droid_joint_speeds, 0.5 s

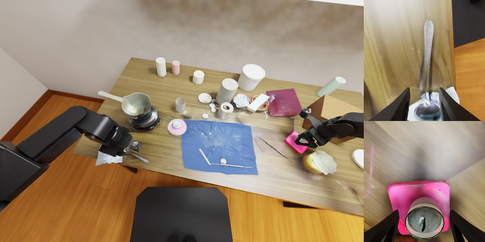R joints -40 68 77 -67 -64 27 38, 457 -510 35, 12 8 -99, 53 -85 -1, 63. L joints 18 -42 -36 95 26 -78 -61, 393 232 47, -5 -17 -98, -95 32 0, 35. Torso joints 57. Base. Camera 216 27 579, 51 -2 -86, 1 -100 2

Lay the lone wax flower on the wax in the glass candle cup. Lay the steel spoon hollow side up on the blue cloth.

[-0.06, 0.22, -0.04, -0.28, -0.13, -0.03, 0.23, 0.36, 0.00, 0.00, 0.00, 0.00, 0.00, 0.00, 0.00, 0.64, 0.000, 0.000, 0.000, 0.000]
